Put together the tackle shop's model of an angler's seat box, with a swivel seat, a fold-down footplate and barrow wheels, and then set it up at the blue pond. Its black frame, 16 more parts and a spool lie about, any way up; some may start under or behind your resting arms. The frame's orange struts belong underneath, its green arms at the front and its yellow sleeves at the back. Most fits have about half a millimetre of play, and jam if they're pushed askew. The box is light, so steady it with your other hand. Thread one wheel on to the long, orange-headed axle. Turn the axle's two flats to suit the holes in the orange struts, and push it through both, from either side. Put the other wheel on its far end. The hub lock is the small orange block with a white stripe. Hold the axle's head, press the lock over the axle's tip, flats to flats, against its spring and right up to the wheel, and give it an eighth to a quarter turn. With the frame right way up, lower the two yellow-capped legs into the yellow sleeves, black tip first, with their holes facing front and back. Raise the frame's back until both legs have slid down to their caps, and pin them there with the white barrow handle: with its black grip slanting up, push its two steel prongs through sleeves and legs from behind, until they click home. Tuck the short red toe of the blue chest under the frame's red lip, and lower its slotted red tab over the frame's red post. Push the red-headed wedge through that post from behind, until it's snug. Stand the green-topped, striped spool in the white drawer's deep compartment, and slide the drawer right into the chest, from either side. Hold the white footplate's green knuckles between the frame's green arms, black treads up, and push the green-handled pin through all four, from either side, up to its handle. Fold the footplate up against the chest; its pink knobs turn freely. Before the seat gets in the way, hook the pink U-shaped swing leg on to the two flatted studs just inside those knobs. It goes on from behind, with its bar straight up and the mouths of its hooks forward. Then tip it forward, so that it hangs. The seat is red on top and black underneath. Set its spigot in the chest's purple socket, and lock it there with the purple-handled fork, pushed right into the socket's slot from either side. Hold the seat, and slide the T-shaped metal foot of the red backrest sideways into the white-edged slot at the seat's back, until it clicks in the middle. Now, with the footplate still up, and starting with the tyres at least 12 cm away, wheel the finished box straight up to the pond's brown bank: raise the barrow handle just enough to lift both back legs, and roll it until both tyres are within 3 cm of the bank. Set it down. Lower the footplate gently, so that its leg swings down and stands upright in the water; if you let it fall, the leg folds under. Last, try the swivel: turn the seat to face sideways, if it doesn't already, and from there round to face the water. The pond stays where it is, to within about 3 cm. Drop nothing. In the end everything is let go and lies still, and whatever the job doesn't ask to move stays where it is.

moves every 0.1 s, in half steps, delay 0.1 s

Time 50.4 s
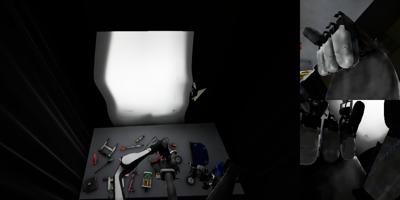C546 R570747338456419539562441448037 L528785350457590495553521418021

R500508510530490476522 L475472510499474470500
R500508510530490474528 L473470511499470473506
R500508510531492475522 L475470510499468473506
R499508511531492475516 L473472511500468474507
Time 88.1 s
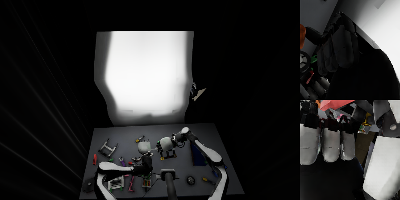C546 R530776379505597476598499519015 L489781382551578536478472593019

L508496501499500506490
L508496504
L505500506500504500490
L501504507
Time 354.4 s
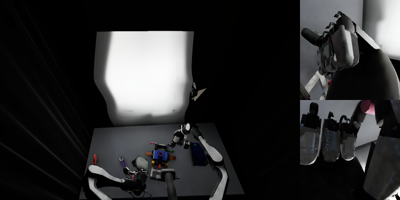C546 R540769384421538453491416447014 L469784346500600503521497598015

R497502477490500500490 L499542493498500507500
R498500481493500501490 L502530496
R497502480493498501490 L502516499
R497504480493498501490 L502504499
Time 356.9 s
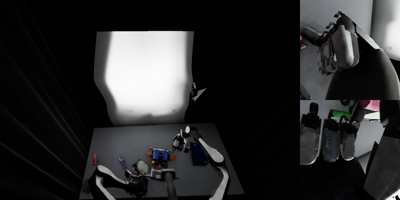C546 R538770375420530448493410458023 L468798345496600503520498598015

L499504498
L499504498
L499504498
L499504498
L499504498
L499504498
L500504497
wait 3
L500504497497500500496
L500506497
L500506497497500500484
L500504497499500498485
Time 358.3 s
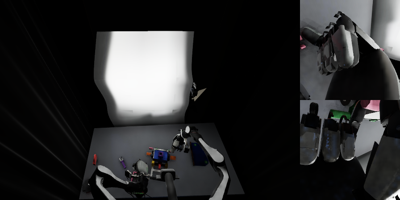C546 R538770375420530448493410458023 L468798346495600502520499598012

L499500498501500502493
hold
hold
hold
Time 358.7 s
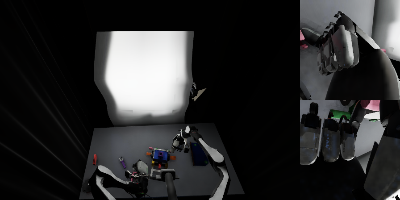C546 R538770375420530448493410458023 L468799345495600501520499598006

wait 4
R522478518505504506500 L502462503498500491497
R547456537507510512500 L507426505496500482497
R551462503506514523500 L517418509498502471497
R547478463506516531500 L522428515498502466497
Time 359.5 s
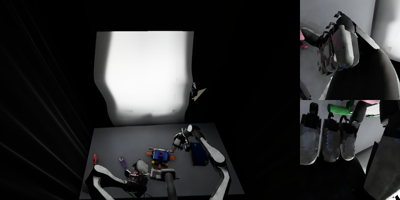C546 R541766377417525451499410455023 L470793344504600498521501598006

R537496453502508519500 L513458507498502478497
R532504444494510512500 L513466507498502481497
R520502435494516518500 L525462509497502474497
R519504431492514516500 L531462506497504474497
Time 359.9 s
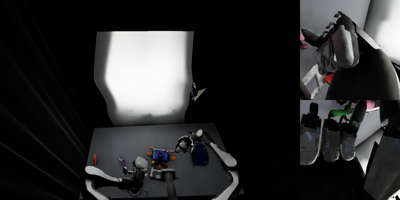C546 R546764370410512459510412454023 L474785345522597495522500598006

R529506426490518510500 L526460510499502476497
R526504426486526508500 L530458509498502471497
R524504437488520504500 L525464509499504476497
R520502435484520502500 L526460510497504474497
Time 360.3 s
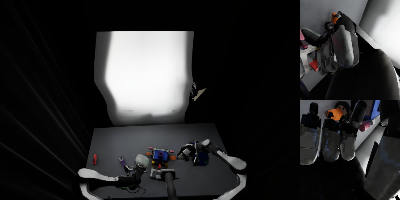C546 R549765357405500470513410459023 L481779347540591492523499597006

R514500430478528505500 L534454511497504467497
R513500446484516502500 L525464509500502477497
R507500444480514501500 L520464509499502480497
R495494442477524506500 L531458511496502470497
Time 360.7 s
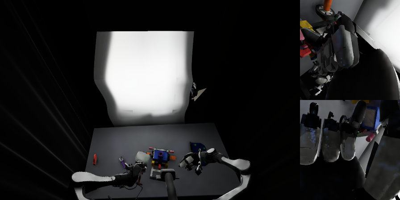C546 R550765346402494483511406468023 L486772348556582488524498597006

R491490433472526507500 L541448513496504462497
R483490430469522509500 L538450513497506464497
R474484439470520514500 L535450516497504464497
R469484445470520516500 L537450514497504464497
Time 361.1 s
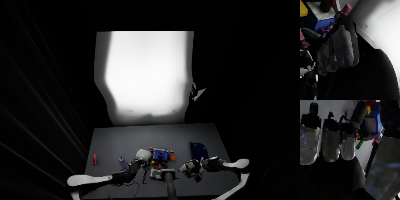C546 R547763336401486502514402483023 L495764349575564483526496597006

R463482453471518521500 L540450512497504464497
R459484458473516524500 L541454511498506466497
R460486465474516525500 L541454511498506466497
R458488467473516527500 L540454512500506467497
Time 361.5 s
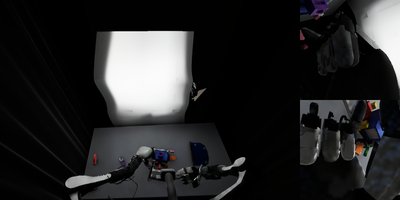C546 R541759329405474519526403497023 L503755350589540479525495597006

R459490471473514527500 L541454511500506467497
R460492473474514528500 L541458511500506467497
R461494477475514530500 L526474507502504480497
R461498477474514531500 L508492504505502496497
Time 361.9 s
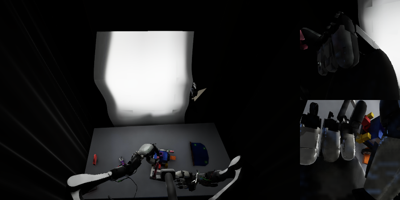C546 R534757325414462534543410509023 L511747352595517475526492596006

R462500481476514531500
R465502484479514532500 L501496502
R467504488478514533500 L501496502
R466506489478514533500 L501496502
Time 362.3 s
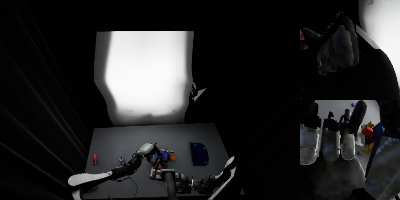C546 R528756323427451548562423516023 L511746352595517475527491596006

R465508492479516532500
R465508492479518532500
R467508490480518533500
R465508492483518534500
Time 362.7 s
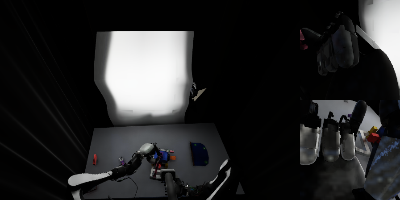C546 R522757322445445563578440517023 L511746352595517475526491596006

R467510493483520534500
R466512496483520534500
R466510496485520532500
R465510497488522533500
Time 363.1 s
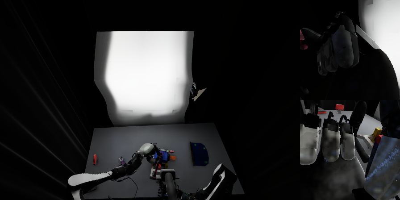C546 R517758323466443575591459510023 L511746352595517475526491596006

R465510497488524533500
R463510496488524533500
R463510496491526530500
R462510497494528531500
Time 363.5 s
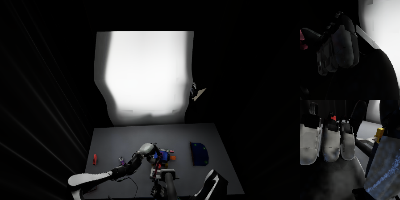C546 R512760323491444583597478496023 L511746352595517475526491596006

R460508498495528529500
R462506497497528525500
R471504495498518517500
R480496498500508510500
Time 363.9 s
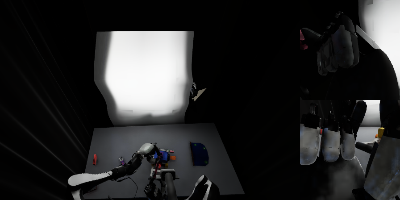C546 R507762324515447584597494478023 L511746352595517475526491596006

R488490504502504506500
R495488509504506505500
R496488511504506505500
R493488511502504503500
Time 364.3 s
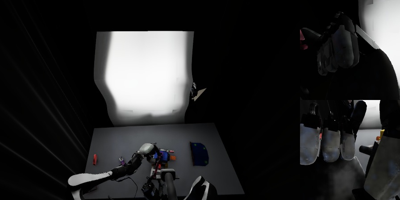C546 R505760325520447582597498475023 L511746352595517475526491596006

R493488508502504503500
R497492505
R498496501
hold
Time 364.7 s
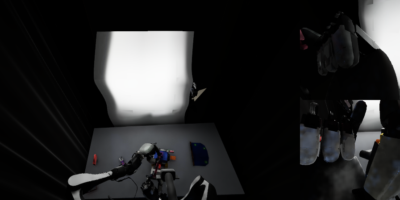C546 R504759326523446581596500473023 L511746352595517475526491596006

hold
R501486512
R503472523
R504468525
R505468519
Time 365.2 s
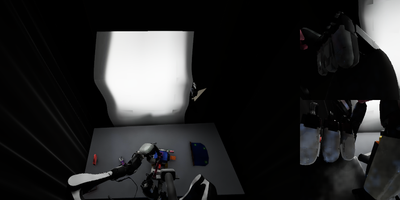C546 R504756329523446581596500472023 L511746352595517475526491596006

R503482510
R502492503
hold
hold
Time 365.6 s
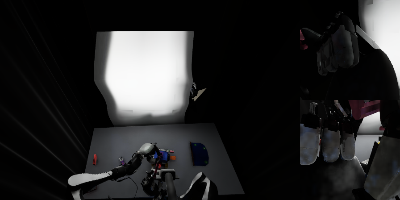C546 R505753330524446581596500472023 L511746352595517475526491596006

hold
R500500500502500499475
R500500500502500499475
R500500500502500499485
